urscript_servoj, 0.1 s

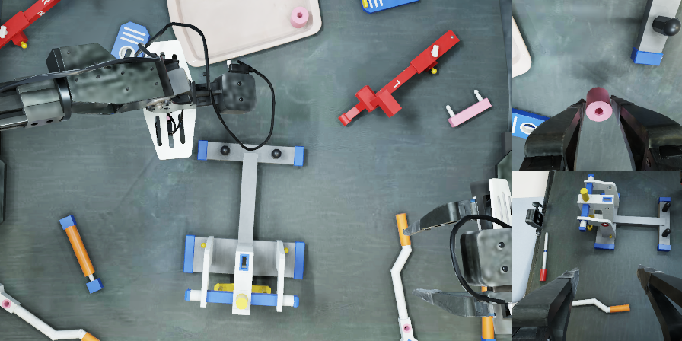R joints 15 -44 47 -5 38 17, -76 -184 240, -16 73 -67, 99 10 -13, 58. L joints 18 14 18 -1 58 12, 117 116 49, -1 1 -100, -99 -11 1, 25. Camera 3 6 871, 3 -2 -100, 0 -100 2
servoj([0.2702, -0.7635, 0.8180, -0.0865, 0.6623, 0.2988]) # right
rq_move(4) # right
servoj([0.3208, 0.2471, 0.3166, -0.0128, 1.0176, 0.2008]) # left
rq_move(147) # left

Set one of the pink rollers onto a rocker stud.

servoj([0.3381, -0.6466, 0.7353, -0.2213, 0.7576, 0.4811]) # right
rq_move(8) # right
servoj([0.2496, 0.2362, 0.2448, -0.0324, 1.0434, 0.0634]) # left
rq_move(198) # left
